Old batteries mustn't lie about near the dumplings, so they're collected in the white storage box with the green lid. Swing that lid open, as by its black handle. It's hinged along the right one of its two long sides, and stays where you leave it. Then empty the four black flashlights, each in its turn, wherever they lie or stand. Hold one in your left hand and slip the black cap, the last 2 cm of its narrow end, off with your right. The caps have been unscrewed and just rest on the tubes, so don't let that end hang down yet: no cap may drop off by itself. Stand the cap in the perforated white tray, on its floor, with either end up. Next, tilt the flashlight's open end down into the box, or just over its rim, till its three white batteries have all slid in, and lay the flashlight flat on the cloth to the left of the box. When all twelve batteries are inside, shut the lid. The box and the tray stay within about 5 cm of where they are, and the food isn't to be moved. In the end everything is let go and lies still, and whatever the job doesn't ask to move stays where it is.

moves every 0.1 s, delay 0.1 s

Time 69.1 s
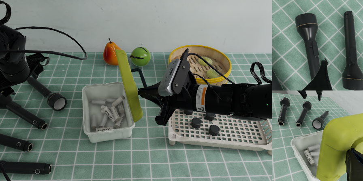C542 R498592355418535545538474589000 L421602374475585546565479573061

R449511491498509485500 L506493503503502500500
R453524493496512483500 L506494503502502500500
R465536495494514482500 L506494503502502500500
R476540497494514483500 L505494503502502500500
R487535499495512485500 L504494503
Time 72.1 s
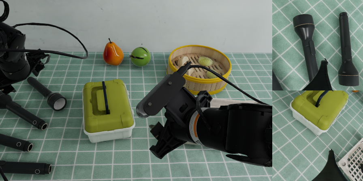C542 R511591333467568566566467567047 L423600374476584549566477572061

R503500500
hold
hold
hold
hold
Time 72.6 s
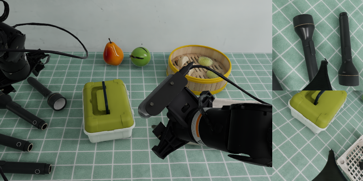C542 R512591333468568566566466567047 L423600374476584549566477572061

hold
hold
hold
hold
hold
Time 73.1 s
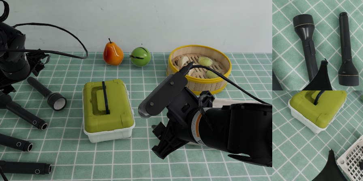C542 R512591333468568566566466567047 L423600374476584549566477572061

hold
hold
hold
hold
hold
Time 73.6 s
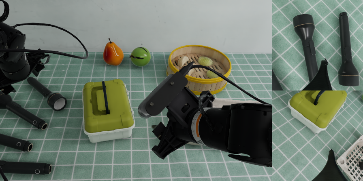C542 R512591333468568566566466567047 L423600374476584549566477572061

done
